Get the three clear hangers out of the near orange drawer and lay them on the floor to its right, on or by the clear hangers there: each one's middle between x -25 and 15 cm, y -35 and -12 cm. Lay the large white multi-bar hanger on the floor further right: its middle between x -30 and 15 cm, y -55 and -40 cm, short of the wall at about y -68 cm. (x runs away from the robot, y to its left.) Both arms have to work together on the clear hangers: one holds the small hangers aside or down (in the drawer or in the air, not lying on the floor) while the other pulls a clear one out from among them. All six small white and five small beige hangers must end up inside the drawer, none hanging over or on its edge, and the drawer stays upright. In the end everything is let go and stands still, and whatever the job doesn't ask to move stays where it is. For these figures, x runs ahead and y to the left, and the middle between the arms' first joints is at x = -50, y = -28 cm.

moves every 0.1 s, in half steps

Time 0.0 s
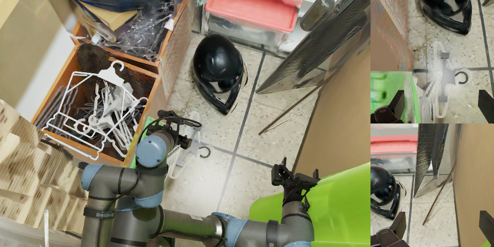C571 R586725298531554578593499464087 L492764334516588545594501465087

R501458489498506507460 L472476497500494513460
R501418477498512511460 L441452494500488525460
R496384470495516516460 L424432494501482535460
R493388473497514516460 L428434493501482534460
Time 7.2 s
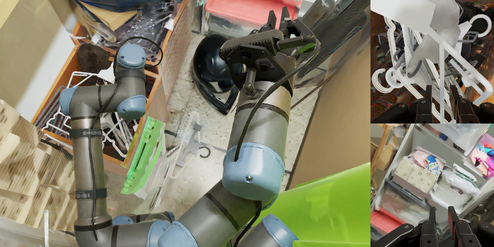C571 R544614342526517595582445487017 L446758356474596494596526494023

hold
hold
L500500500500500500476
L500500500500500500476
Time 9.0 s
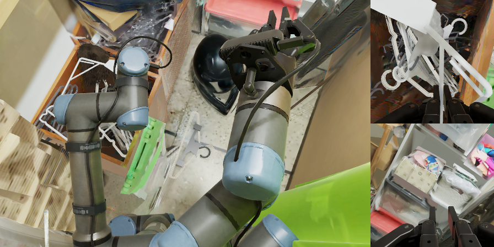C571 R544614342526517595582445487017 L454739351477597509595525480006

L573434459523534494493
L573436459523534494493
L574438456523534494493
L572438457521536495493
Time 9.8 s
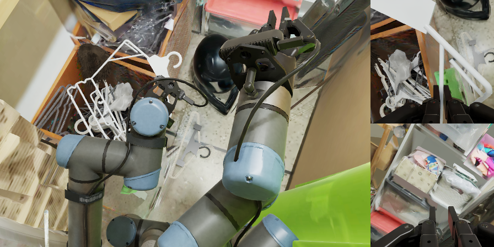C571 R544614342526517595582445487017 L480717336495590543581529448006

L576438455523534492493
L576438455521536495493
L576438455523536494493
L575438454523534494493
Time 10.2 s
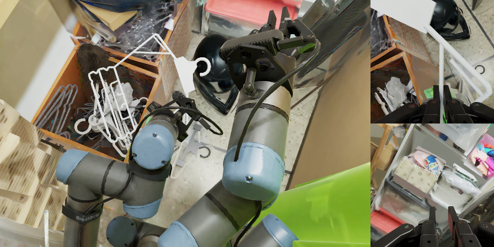C571 R544614342526517595582445487017 L494706328509583555569534436006

L575440454523534492493
L577440453521534495493
L575440454521536495493
L577438453523536494493
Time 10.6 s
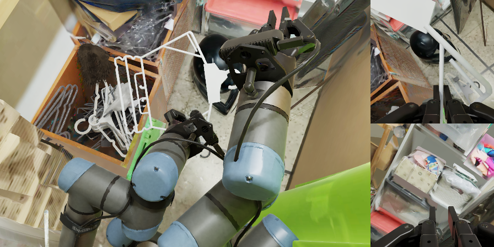C571 R544614342526517595582445487017 L507695319525574562555542428006

L547460471515522495493
L521482487506510498493
hold
hold
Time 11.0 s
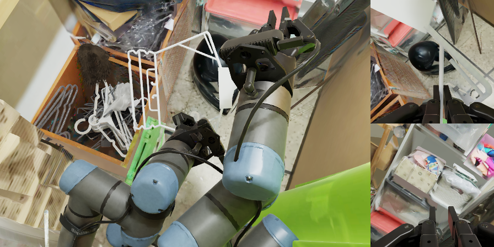C571 R544614342526517595582445487017 L512692317530571563551544426006

hold
hold
L511512509
L539548535496506506493
L581606570492512513493
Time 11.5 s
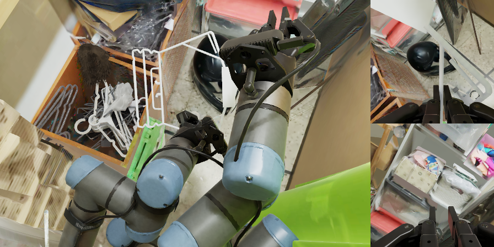C571 R544614342526517595582445487017 L516696320530573562548544424006

L622672592486522522493
L655736589484526527493
L606668553487520519493
L615702533486522522493
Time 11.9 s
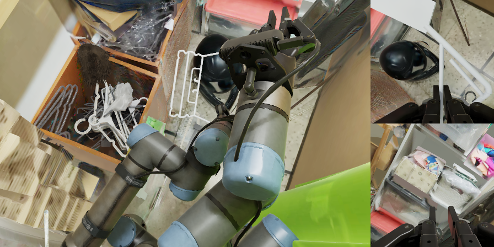C571 R544614342526517595582445487017 L538730334527582551531542415006

L624756511486526528493
L611734505487524525493
L592744471487526525493
L581776439489530529493
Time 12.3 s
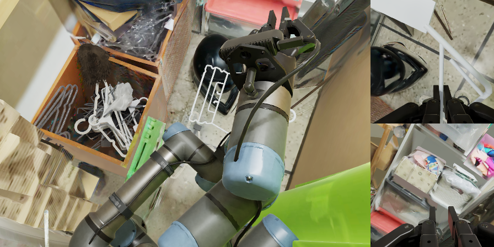C571 R544614342526517595582445487017 L557774333521589540511539408006

L569752441488526527493
L539730421492524526493
L516738402490526527493
L511714408491524524493
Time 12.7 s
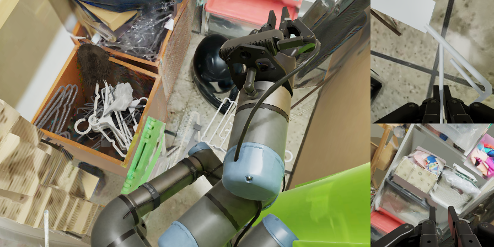C571 R544614342526517595582445487017 L565821317510595531488532406006

L490674413494522521493
L476656411496522520493
L464680392493524523493
L471606434496514514493
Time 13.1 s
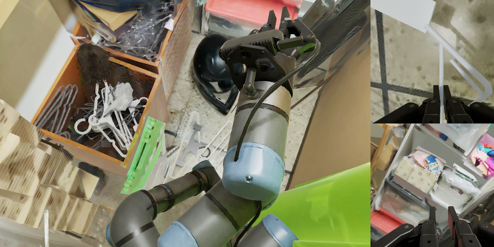C571 R544614342526517595582445487017 L561850301502596527472526408006

L486546471498506507493
L497512492
hold
hold
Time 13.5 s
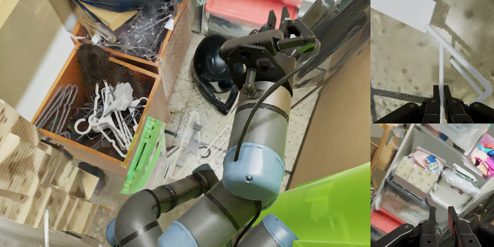C571 R544614342526517595582445487017 L560853299501596526470525408006

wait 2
L500512500
L500524500
L500532500
L497526499
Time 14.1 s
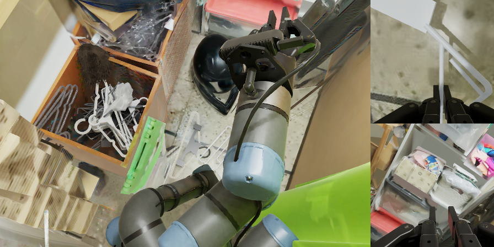C571 R544614342526517595582445487017 L560857299501596526470525408006

L497520499
L497518499
L500514500
L500510500
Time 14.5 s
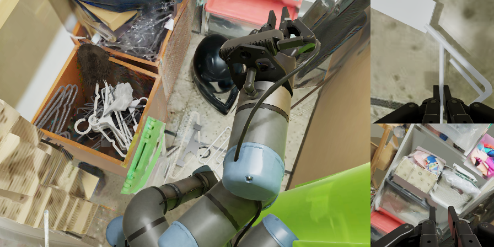C571 R544614342526517595582445487017 L560860299501596526470525408006

L499504498500500500516
L499502498500500500516
L497500499500500500516
L498500501500500500505
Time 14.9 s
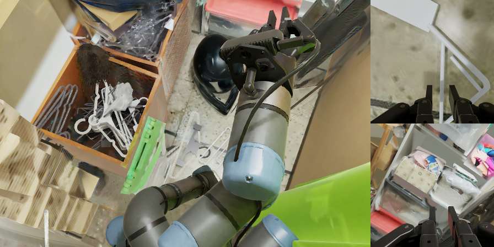C571 R544614342526517595582445487017 L560860299501596526470525408022

hold
hold
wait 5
L482466508510496499500
L463434515518492498500
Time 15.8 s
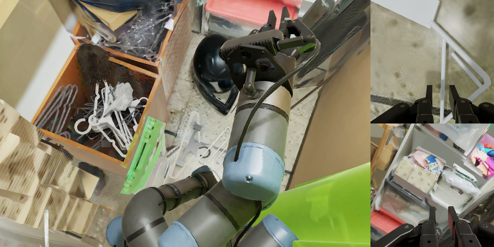C571 R544614342526517595582445487017 L558857300501596530471528409022

L436418524531488498500
L422430524533486497500
L413438523537486498500
L412438521539486497500
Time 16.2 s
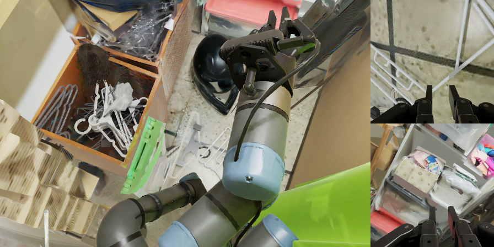C571 R544614342526517595582445487017 L544844304499587549479548415022

L415438516540488499500
L413438512539488497500
L416440507539488497500
L415442505539488497500
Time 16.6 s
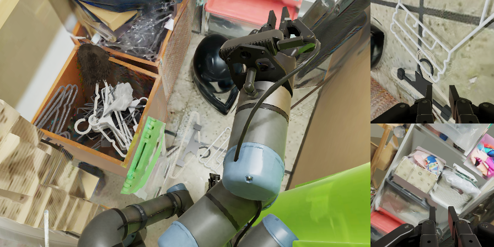C571 R544614342526517595582445487017 L528833307495572569486568428022

L418444500539488497500
L419444498539490497500
L420444493540490499500
L421444491540490499500
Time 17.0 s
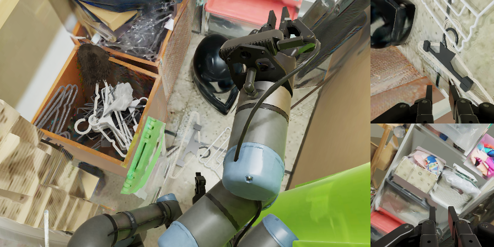C571 R544614342526517595582445487017 L513823306490553584491584447022

L422446486540488499500
L423446484539490497500
L452466489525494498500
L481486494510498499500
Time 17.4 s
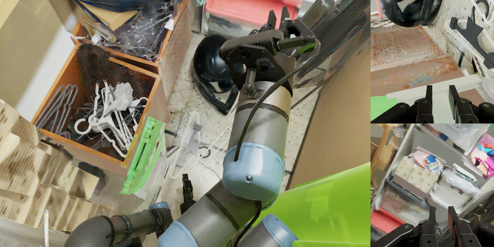C571 R544614342526517595582445487017 L502815304486535593494593464022

hold
hold
hold
hold
R485512511498498501500
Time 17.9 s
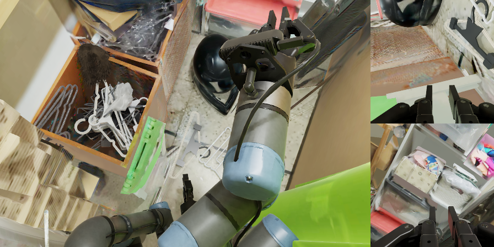C571 R544614342526517595582445488017 L502815304486535593495593464022

R436546543489490499500
R367600583474478498500
R302662613460468499500
R354624581470478499500
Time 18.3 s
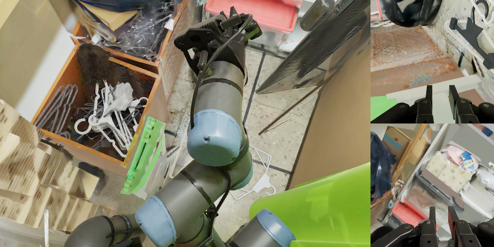C571 R520633356513532594582444508017 L502815304486535593495593464022

R330664578462476500500
R297722573449472498500
R322700562453476499500
R326724535448480501500
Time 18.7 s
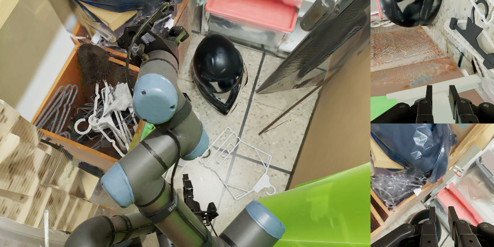C571 R488667368500557582579450535017 L502815304486535593495593464022

R315772509435482501500
R337742504443484500500
R363738475441490499500
R370758445434494497500
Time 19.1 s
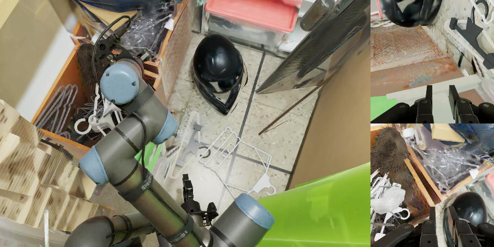C571 R460711367494583556575467557017 L502815304486535593495593464022

R388726449440496497500
R414700432444500496500
R430692418444506496500
R421732390432508491500
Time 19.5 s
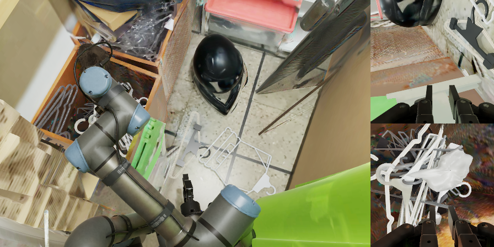C571 R442753353496598519575490565017 L502815304486535593495593464022

R450668407449510492500
R471600440468506494500
R489544474486504496500
R497512492
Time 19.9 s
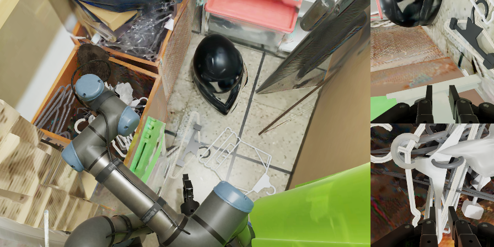C571 R437770342500600500577500564017 L502815304486535593495593464022

hold
hold
hold
hold
R499510498
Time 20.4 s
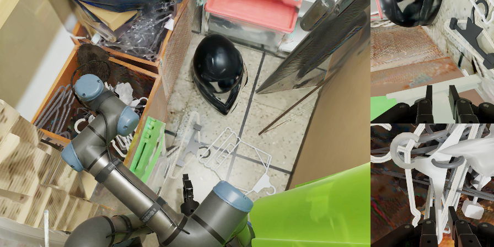C571 R437771342500600500577500563017 L502815304486535593495593464022

R501522496
R500532494
R500530494
R500522494
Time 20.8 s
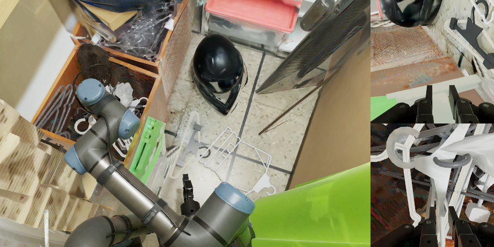C571 R437776341500600500577500563017 L502815304486535593495593464022

R501522496
R501526497
R500526500
R500520500
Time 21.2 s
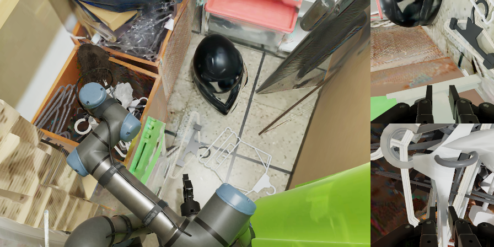C571 R437781341500600500577500563017 L502815304486535593495593464022

R500516500
R500514500
R500512500
R500508500
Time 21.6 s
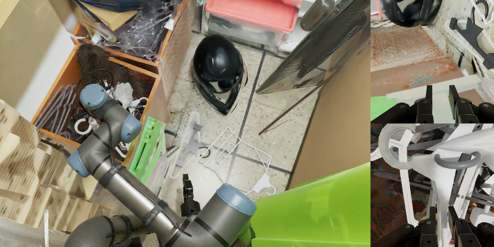C571 R437782341500600500577500563017 L502815304486535593495593464022

R500506500
R502504499500498500482
R502504499500498500482
R500504500500498500483
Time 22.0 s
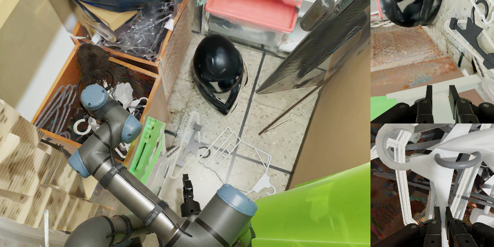C571 R437783341500600500577500564007 L502815304486535593495593464022

R500502500497500499493
R500502500497500499493
R499504498499500498493
R499506498
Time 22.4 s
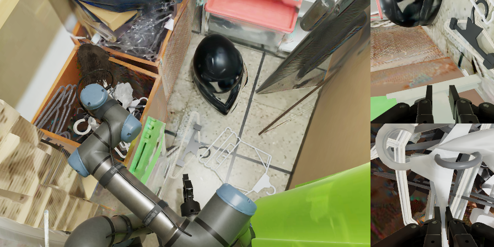C571 R437782341500600500577500564007 L502815304486535593495593464022

R500506500
R500502500
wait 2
R500504500
R500492500
R500480500
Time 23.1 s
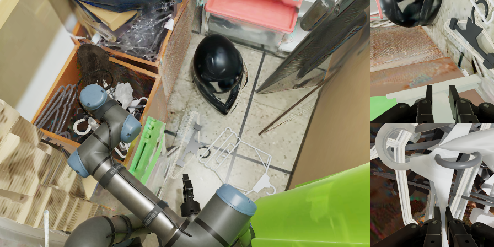C571 R437782341500600500577499564007 L502815304486535593495593464022

R500438500
R500404500
R504378501505502503493
R511380501509504503493
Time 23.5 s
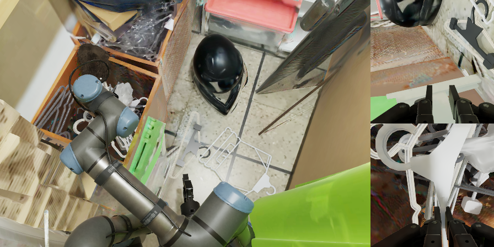C571 R437765341500600502577499564007 L502815304486535593495593464022

R528386501516508505493
R544386500521508506493
R559392499523510505493
R565392499523510505493
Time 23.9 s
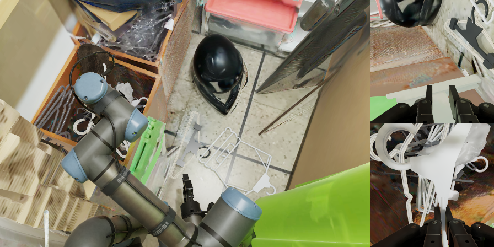C571 R445745341497599514581494559007 L502815304486535593495593464022

R567396499523510505493
R571396499523510505493
R574398500523510505493
R576400500523510507493
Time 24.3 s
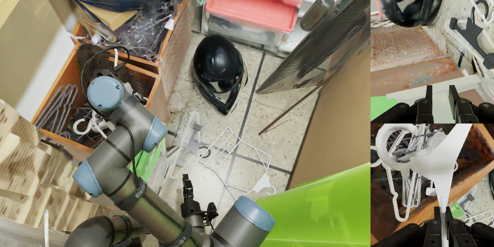C571 R458726341496596529584488552007 L502815304486535593495593464022

R578402499523510507493
R578400499525510506493
R578402501523510505493
R580402498523510505493
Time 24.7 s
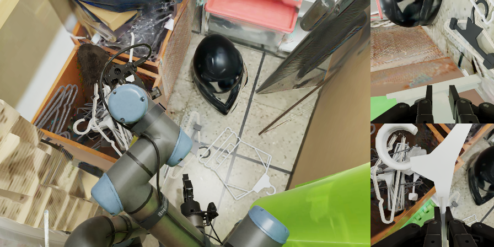C571 R472709341494590543588484545007 L502815304486535593495593464022

R580404500523510505493
R582404498525510504493
R582404500525510504493
R582404498523510505493
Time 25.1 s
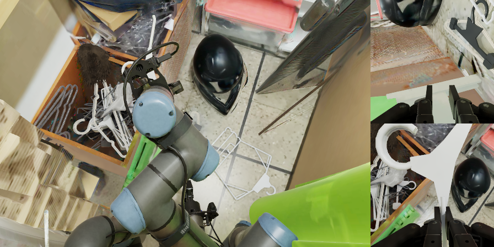C571 R486691341495583556591480537007 L502815304486535593495593464022

R582406500523508507493
R584406499523508507493
R584406499523510505493
R584406499523510505493
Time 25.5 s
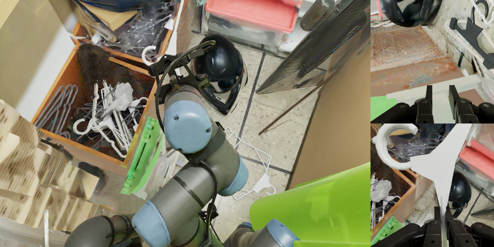C571 R501674341496573568594479528007 L502815304486535593495593464022

R583408497523510505493
R584410499525510504493
R585406497525510504493
R586406498523510505493
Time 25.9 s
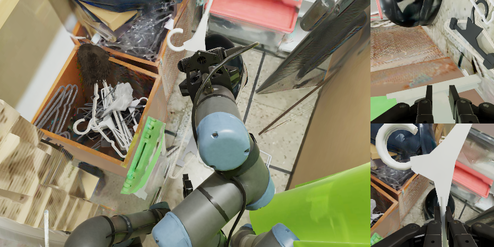C571 R516658340498562578596478519007 L502815304486535593495593464022

R586406498523510507493
R584410499523510505493
R553444501516506503493
R523476501506502500493
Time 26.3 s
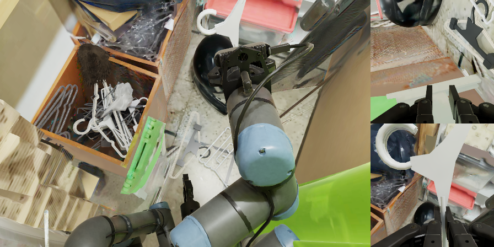C571 R529644340501552585597479512007 L502815304486535593495593464022

hold
hold
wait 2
L515474533501494497500
L531450566501486496500
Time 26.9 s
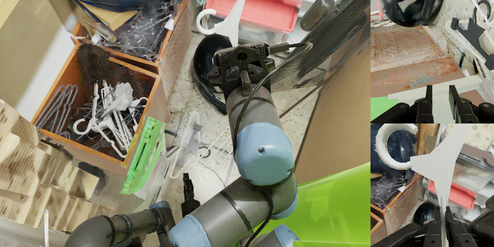C571 R529644340501552585597479512007 L503813307484535593496593464022

L539426590502476493500
L534426588503472491500
L525418587505468490500
L520414584505468490500
